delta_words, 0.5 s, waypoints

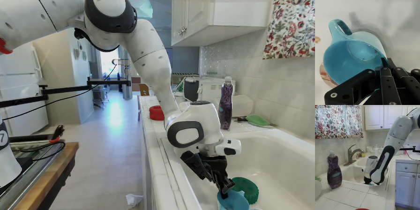R 232 447 450, 27 96 -11, -24 17 95, 4. Camera 498, 0 25 97, 100 1 0

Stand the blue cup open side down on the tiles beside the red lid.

R left 1 up 36 away 1 tipaway 0 close 4
